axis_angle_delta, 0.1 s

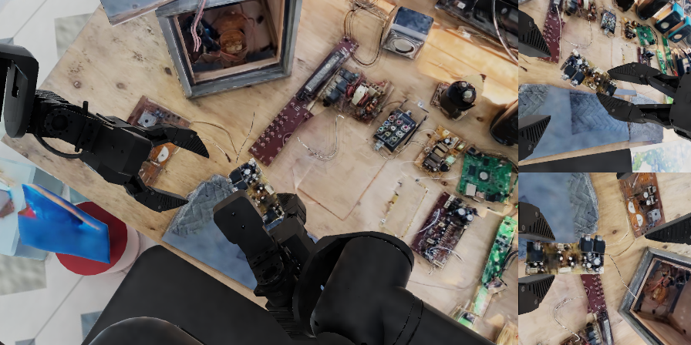R 278 70 152, 38 36 -85, 88 -41 22, 43. L 255 199 184, 26 -59 -77, -96 -11 -24, 72. Camera 162 19 1003, 18 11 -98, 53 -85 0

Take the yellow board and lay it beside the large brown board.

right position: -1.3 2.3 1.8; rotation: -0.17 -0.19 0.97 12.3; gripper: 0.0
left position: 0.2 -1.7 1.9; rotation: -0.14 -0.37 -0.92 11.8; gripper: 6.7
